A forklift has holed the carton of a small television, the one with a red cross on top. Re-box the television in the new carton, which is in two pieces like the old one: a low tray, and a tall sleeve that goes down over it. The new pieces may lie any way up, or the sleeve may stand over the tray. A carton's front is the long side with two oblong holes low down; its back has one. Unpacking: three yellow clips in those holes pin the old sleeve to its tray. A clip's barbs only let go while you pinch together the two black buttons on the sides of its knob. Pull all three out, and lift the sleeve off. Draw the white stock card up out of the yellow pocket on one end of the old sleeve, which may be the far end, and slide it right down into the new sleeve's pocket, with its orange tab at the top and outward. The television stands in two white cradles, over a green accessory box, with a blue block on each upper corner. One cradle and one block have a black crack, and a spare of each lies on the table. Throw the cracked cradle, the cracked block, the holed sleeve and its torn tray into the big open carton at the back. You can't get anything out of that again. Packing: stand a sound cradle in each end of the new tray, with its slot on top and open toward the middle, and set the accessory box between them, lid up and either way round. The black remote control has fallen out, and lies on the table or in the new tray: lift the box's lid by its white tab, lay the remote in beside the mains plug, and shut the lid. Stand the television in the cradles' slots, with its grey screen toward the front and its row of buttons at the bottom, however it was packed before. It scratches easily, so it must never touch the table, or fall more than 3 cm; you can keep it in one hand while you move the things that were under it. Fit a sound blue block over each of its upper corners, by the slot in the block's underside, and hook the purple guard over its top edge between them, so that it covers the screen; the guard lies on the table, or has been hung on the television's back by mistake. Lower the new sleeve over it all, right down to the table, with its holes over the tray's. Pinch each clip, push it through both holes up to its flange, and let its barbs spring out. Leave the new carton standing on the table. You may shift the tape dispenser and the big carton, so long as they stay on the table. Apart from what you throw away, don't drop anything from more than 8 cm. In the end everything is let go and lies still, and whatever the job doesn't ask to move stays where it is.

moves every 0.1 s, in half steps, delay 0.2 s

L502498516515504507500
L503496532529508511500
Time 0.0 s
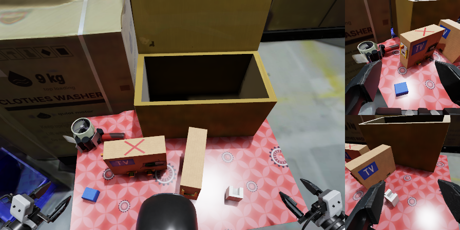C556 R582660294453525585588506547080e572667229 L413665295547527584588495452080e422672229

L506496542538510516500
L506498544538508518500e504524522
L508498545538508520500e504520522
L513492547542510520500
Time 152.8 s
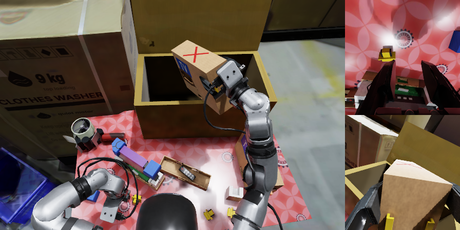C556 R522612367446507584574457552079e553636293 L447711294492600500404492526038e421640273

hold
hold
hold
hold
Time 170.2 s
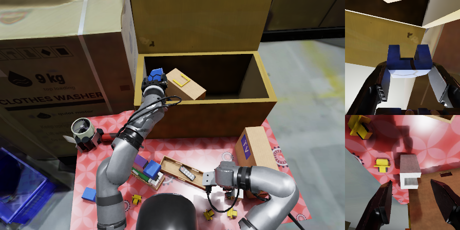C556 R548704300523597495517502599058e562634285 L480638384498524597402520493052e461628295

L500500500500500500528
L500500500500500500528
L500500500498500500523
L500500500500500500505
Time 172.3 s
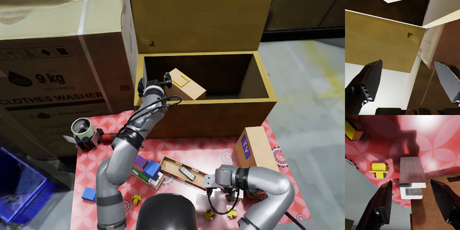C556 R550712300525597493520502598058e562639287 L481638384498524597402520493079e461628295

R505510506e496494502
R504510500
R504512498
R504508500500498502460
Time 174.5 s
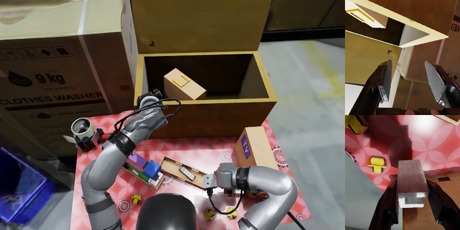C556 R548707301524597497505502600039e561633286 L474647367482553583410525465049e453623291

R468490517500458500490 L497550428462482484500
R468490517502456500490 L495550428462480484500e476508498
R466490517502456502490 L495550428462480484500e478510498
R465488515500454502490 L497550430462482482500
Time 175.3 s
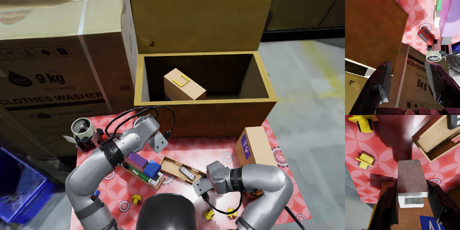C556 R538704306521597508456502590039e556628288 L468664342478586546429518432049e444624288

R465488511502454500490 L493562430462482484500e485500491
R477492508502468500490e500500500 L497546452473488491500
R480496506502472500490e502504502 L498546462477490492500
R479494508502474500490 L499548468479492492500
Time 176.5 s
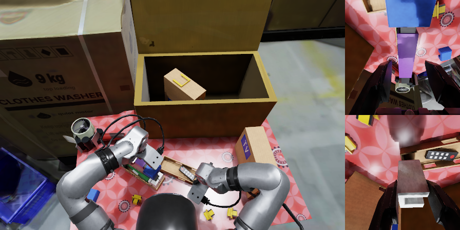C556 R528701308513598517417502555039e553626288 L463683323484598507447498415049e440625286

R489510507502486500490 L510500499
R490512505502488500490 L508502499
R490512505502488500490 L508502499e510488497
R492510505502490502490 L508502497e510486497
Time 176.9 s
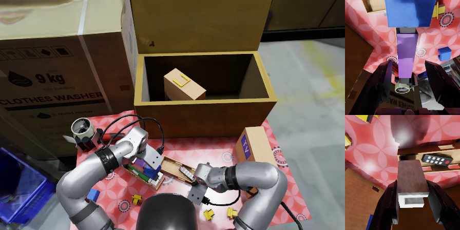C556 R526703309512598518412502547039e552626289 L463683323484598507447498415049e440625286

R494506505502494502490 L508502495
R496502504 L508506495
L508504497
L508502497
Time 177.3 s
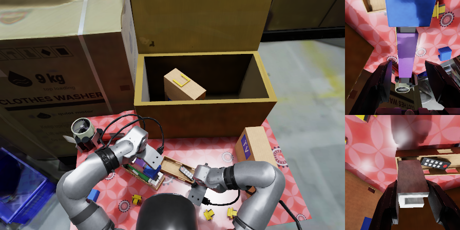C556 R525704309511598519410502543039e552627290 L463682323484598507447498415049e441623285

L508502497
L510502497
L510502497
L510502499
L510502497
L508502497
L508502497
L510502497
L510502497
L508502497
L508502497
L508502497
L510502497
L508502497
L508502497
L508502499
L508500499
L508500497
L506500497
L506502497
L506502497
R500506500 L506502497
R502510502502498502490 L506502497
R502514504 L506500499
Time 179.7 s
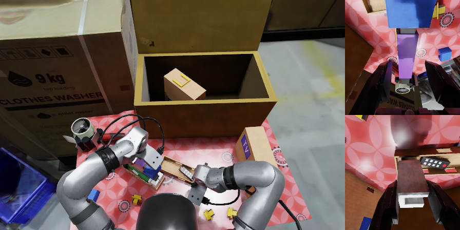C556 R525704309511597520410501543039e552627290 L464683323484598507447498415049e441623285

R504510504504498500490 L506500499
R504508502 L506500499
R502506502
R504506498
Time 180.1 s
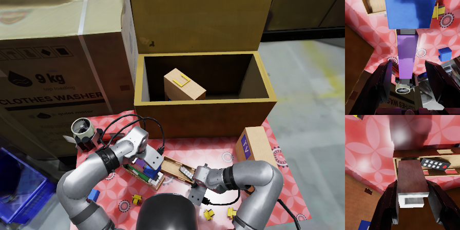C556 R525706310510597521409500542039e551628291 L464683323484599507447498415049e441623285

R504504498
R504502498
hold
hold
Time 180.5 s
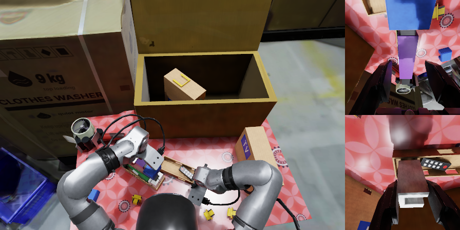C556 R525707310510597522409500541039e551629291 L464683323485599507446498416049e441623285

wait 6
R500502500
R502504500
R502508500
R500512500
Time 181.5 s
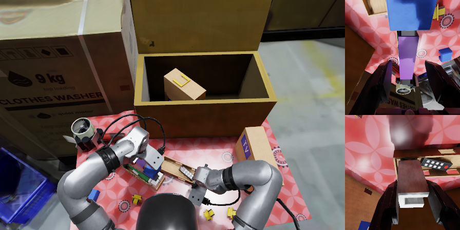C556 R526707310510597522409500542039e551629291 L464683323485599507446498416049e441623285

R498512500
R498514500
R500514502
R500512502
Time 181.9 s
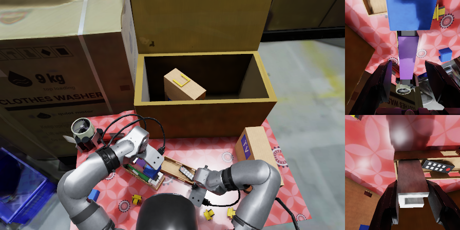C556 R526709309510597521409500542039e551630292 L464683323485599507446498416049e441623285

R500512504
R498514502
R498512502
R504508502
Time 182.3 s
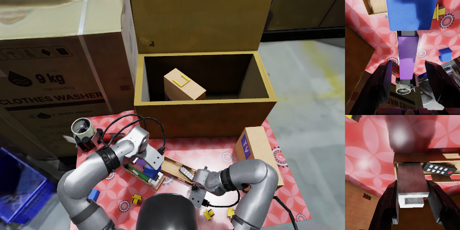C556 R526712309510597521409500542039e550632293 L464683323485599507446498416049e441623285

R510506499
R512506497
R514506495
R510508495
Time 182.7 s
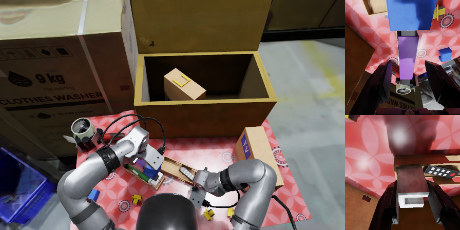C556 R527714310510597522409500542039e550633294 L464683323485599507446498416049e441623285

R506510497
R502506500
hold
hold
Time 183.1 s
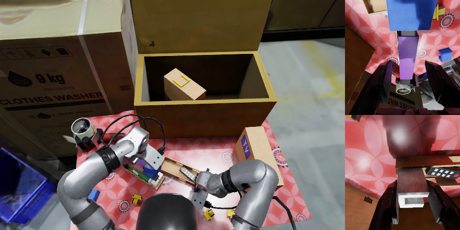C556 R528715309510597522409500542039e551634294 L464683323485599507446498416049e441623285

hold
R500502498498500500519
R500502498498500500519
R500502498498500500515
hold
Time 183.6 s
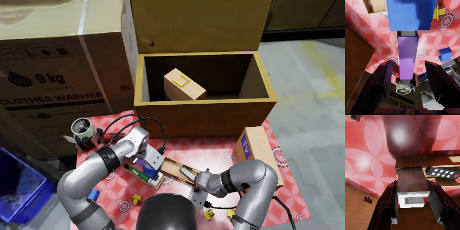C556 R528715309510597522409500542047e551634294 L464683323485599507446498416049e441623285

hold
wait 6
R497474492
R495446486
R492436483500498500500
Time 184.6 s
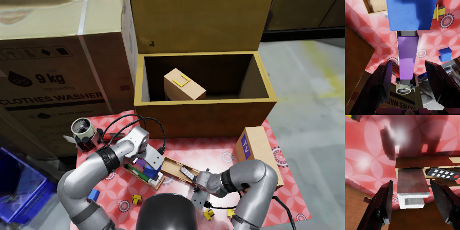C556 R528715309510597522409500542056e551633293 L464683323485599507446498416049e441623285

R490444481498494500500
R487466489496484500500
R484482500496478500500
R483494510494470499500
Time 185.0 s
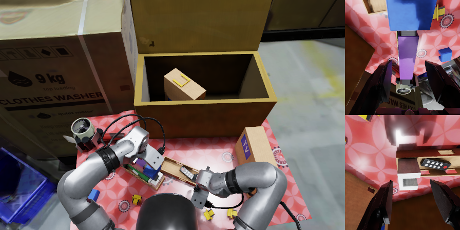C556 R526705307509597523408500539056e553627289 L464683323485599507446498416049e441623285

R482494520498466498500
R480496522498462498500
R480498522498460498500e499508506
R480498524496458498477e497510508
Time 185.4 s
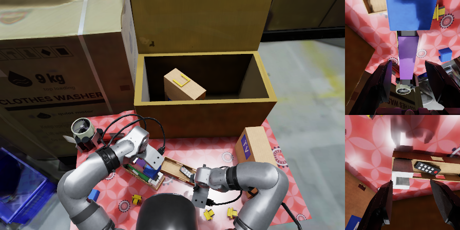C556 R524703308506598519403501523056e552625289 L464683323485599507446498416049e441623285

R478498526496456498477
R478496526498454498487
R480498524496454498500
R482500522496454498500
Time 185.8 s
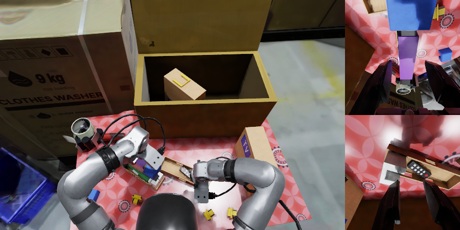C556 R520704312502599517400503495034e550627291 L464683323485599507446498416049e441623285

R484500522494456499500
R488504521494456497500
R492506521494456497500
R496510520491456495500e482524518
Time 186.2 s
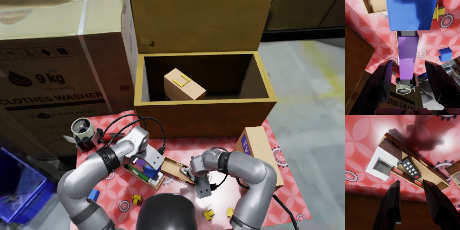C556 R518704315499599513404503471033e547628293 L464683323485599507446498416049e441623285

R498514520491456495500e480528518
R498514520491456495500
R500512522493458495500
R502506518495472494500
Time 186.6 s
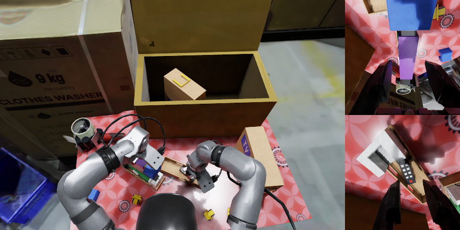C556 R517708317499600505416501446033e543632296 L464683323485599507446498416049e441623285

R504506516498482496500
R501506512500486498500
R501510512500486496500
R501510512498486496500
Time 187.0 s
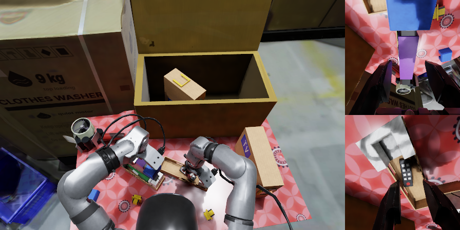C556 R517711319501600499428500431033e538635298 L465683323485599507446498416049e441623285

R501510514498486496500
R503506514500488498500
R505500512502494498500
R505498510
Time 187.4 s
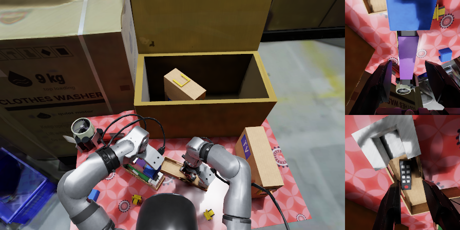C556 R516713319502600497434499425033e535637299 L465683323485599507446498416049e441623285

R505498508
R505496508
R505496508
R503496508
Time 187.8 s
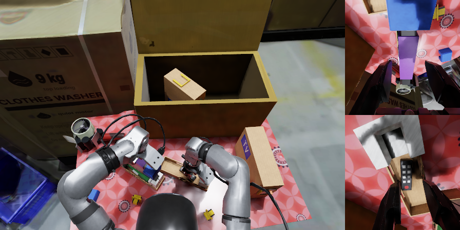C556 R516713320502600496435499424033e535637299 L465683323485599507446498416049e441623285

R505496508
R505496508
R503496508
R503496508
R503496508
R503496508
R503496508
R503496508
R503498506
R502498504
R500498504
R500498504
R500498504
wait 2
R498502502504484500500
R496508502506468499500
R496514500504474502500
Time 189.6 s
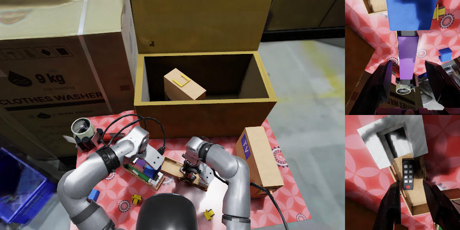C556 R517713320503600497436500424033e535637299 L465683323485599507446498416049e441623285

R498518502504486502500
R498526500
R500530500
R500522502
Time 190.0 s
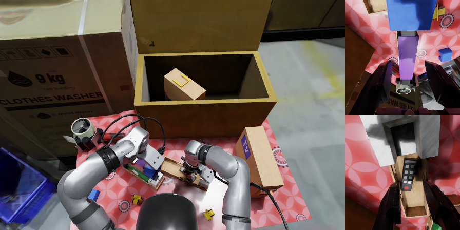C556 R516715321502600500445501416033e535638299 L465683323485599507446498416049e441623285

R500518504
R500518502
R500520500
R500518502
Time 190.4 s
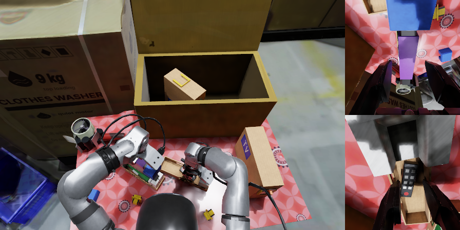C556 R516719321502600500446501416033e535641300 L465683323485599507446498416049e441623285

R500518500
R500512500
R500510500
R500512500
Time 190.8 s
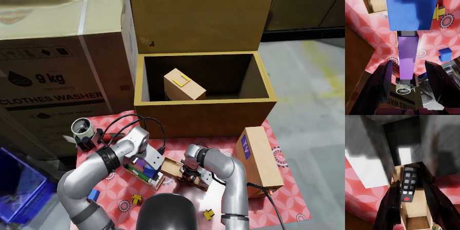C556 R516722321502600500446501416033e534643300 L465683323485599507446498416049e441623285

R502512500
R502510500
R502508498500500498468
R502508498500500498468
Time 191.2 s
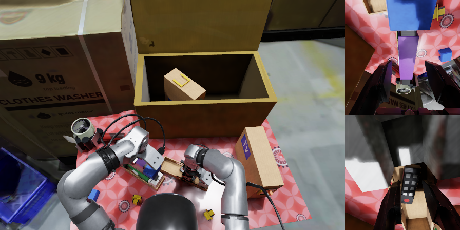C556 R516723321502600500446501416032e534644300 L465683323485599507446498416049e441623285

R502506498498500500476
R502506498498500500477
R502506496498500500477
R500500500
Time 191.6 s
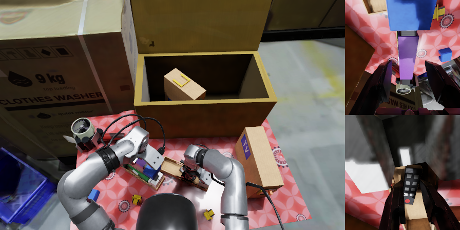C556 R516723321502600500446501416024e534644300 L465683323485599507446498416049e441623285

hold
hold
hold
hold
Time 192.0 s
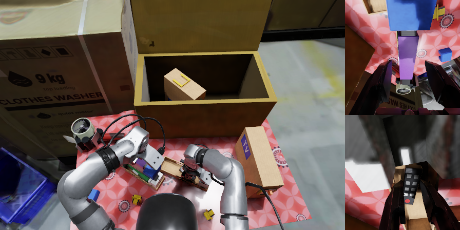C556 R516723322502600500446501416024e533644300 L465683323485599507446498416049e441623285

R500476500
R500452500
R500438500500502502490
R500440500
R506462520502510504490
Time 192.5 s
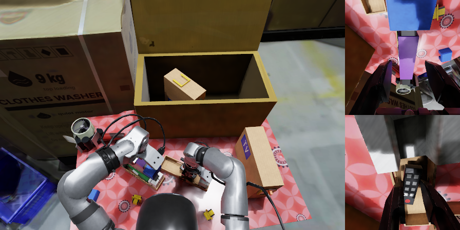C556 R516718323504600501447503416024e534641300 L465683323485599507446498416049e441623285

R514480541507514505490
R535492555511522505490
R556496557512524503490
R544498538508516501490
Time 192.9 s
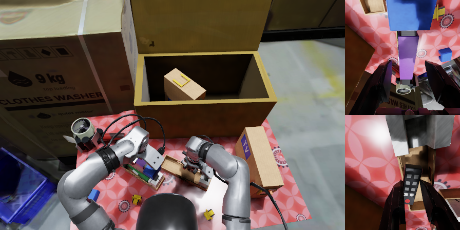C556 R518712327501600503442503419024e535637299 L465683323485599507446498416049e441623285

R552500515502514500490
R566502498498514500490
R564504494496514500490
R560510480494512501490
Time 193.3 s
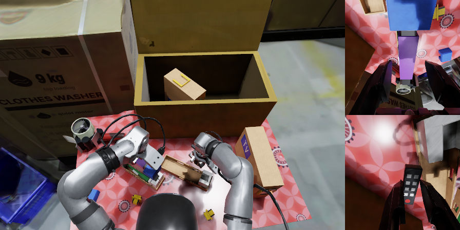C556 R527712332501600506433506426024e539638299 L465683323485599507446498416049e441623285

R562514474492512501490
R563514470492512499490
R548524475494508499490
R532530479496506500490e529522491
